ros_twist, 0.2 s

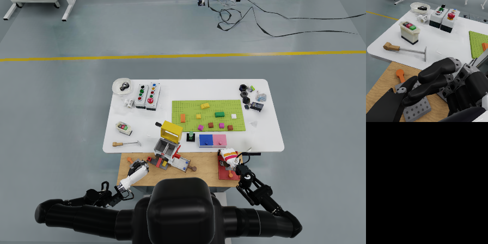R 339 -245 56, 4 62 -78, 97 17 18, 26, tips -71 112 181, -80 168 200, -69 120 145, -87 120 134, -108 124 126. L 299 223 136, 82 15 -55, 26 -96 13, 33, tips -1 139 171, 4 195 183, 17 143 132, 32 153 122, 53 161 116. Camera 17 -17 1193, 45 -1 -89, -1 -100 0

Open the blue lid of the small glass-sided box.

right_twist: {linear: {x: 0.103, y: 0.073, z: 0.035}, angular: {x: -0.55, y: -0.31, z: 0.93}}
right_gripper: {position: 0.032}
right_thumb: {thumb_x: 0.000, thumb_y: 0.000, thumb_z: 0.000}
right_index: {index_x: 0.000, index_y: 0.000, index_z: 0.000}
right_middle: {middle_x: 0.000, middle_y: 0.000, middle_z: 0.000}
right_ring: {ring_x: 0.000, ring_y: 0.000, ring_z: 0.000}
right_little: {little_x: 0.000, little_y: 0.000, little_z: 0.000}
left_twist: {linear: {x: 0.166, y: 0.137, z: -0.054}, angular: {x: -0.20, y: 0.24, z: 1.05}}
left_gripper: {position: 0.029}
left_thumb: {thumb_x: 0.000, thumb_y: 0.000, thumb_z: 0.000}
left_index: {index_x: 0.000, index_y: 0.000, index_z: 0.000}
left_middle: {middle_x: 0.000, middle_y: 0.000, middle_z: 0.000}
left_ring: {ring_x: 0.000, ring_y: 0.000, ring_z: 0.000}
left_little: {little_x: 0.000, little_y: 0.000, little_z: 0.000}
